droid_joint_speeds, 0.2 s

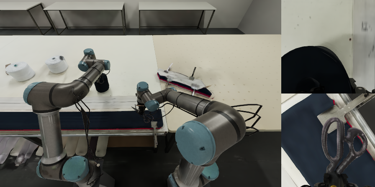R joints 115 -78 111 -123 -90 -31, 409 -10 91, 0 0 -100, -83 56 0, 22. L joints 84 -55 68 -103 -90 -98, 736 401 143, 0 0 -100, -100 -4 0, 41. Camera -123 8 940, 66 -1 -75, -1 -100 0

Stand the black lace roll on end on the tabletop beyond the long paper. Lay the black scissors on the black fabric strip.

[0.05, 0.19, 0.11, -0.32, 0.01, 0.02, 1.00, 0.00, 0.00, 0.01, -0.01, 0.00, 0.00, 0.99]
